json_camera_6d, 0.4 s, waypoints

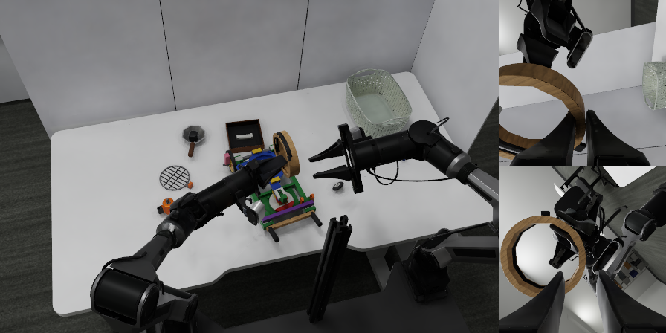R 139 1 1063, -97 25 8, 26 95 20, 28. L 64 -7 1099, 85 -46 25, -5 40 92, 8. Camera 1231, 0 -58 -81
{"right": {"position": [0.139, 0.001, 1.063], "rotation": [0.023, -0.210, 0.977, 0.260, 0.945, 0.197], "gripper": 0.028}, "left": {"position": [0.064, -0.007, 1.099], "rotation": [0.523, 0.791, -0.318, -0.050, 0.400, 0.915], "gripper": 0.008}}

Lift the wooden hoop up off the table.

{"right": {"position": [0.133, 0.003, 1.065], "rotation": [0.024, -0.210, 0.977, 0.259, 0.946, 0.197], "gripper": 0.028}, "left": {"position": [0.066, -0.006, 1.099], "rotation": [0.516, 0.793, -0.323, -0.047, 0.403, 0.914], "gripper": 0.000}}
